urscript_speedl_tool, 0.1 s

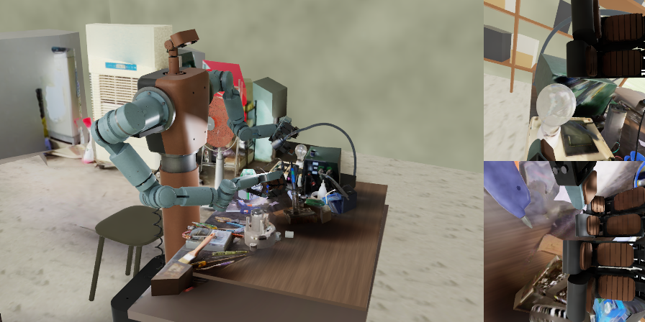R 107 812 1769, 14 97 -18, -89 4 -46, 0, tips -68 -87 90, -68 -96 101, -41 -91 86, -14 -82 62, 5 -92 53. L 233 698 2079, 76 60 -25, 1 -40 -92, 147, tips -81 47 121, -118 210 87, -92 222 82, -12 82 61, 8 92 53. Camera 842, 0 34 94, 100 0 0

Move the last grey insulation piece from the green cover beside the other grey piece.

speedl(in_tool([0.016, -0.014, 0.064, -0.06, 0.09, 0.09]), a=5) # right
rq_move(255) # right
set_thumb([0.000, 0.000, 0.000]) # right
set_index([0.000, 0.000, 0.000]) # right
set_middle([0.000, 0.000, 0.000]) # right
set_ring([0.000, 0.000, 0.000]) # right
set_little([0.000, 0.000, 0.000]) # right
speedl(in_tool([0.000, 0.000, 0.000, 0.00, 0.00, 0.00]), a=5) # left
rq_move(1) # left
set_thumb([0.000, 0.000, 0.000]) # left
set_index([0.000, 0.000, 0.000]) # left
set_middle([0.000, 0.000, 0.000]) # left
set_ring([0.000, 0.000, 0.000]) # left
set_little([0.000, 0.000, 0.000]) # left
